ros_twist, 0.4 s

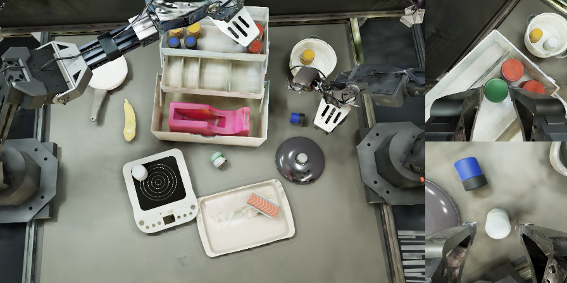R 120 -300 38, 1 1 -100, 81 -58 0, 49. L 301 -84 174, 28 -37 -89, -79 -62 1, 32. Camera -185 -2 943, 27 -1 -96, -4 -100 0

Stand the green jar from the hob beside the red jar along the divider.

right_twist: {linear: {x: 0.000, y: 0.000, z: -0.001}, angular: {x: 0.00, y: 0.01, z: 0.00}}
right_gripper: {position: 0.020}
left_twist: {linear: {x: 0.000, y: -0.002, z: 0.000}, angular: {x: -0.02, y: 0.01, z: 0.00}}
left_gripper: {position: 0.047}
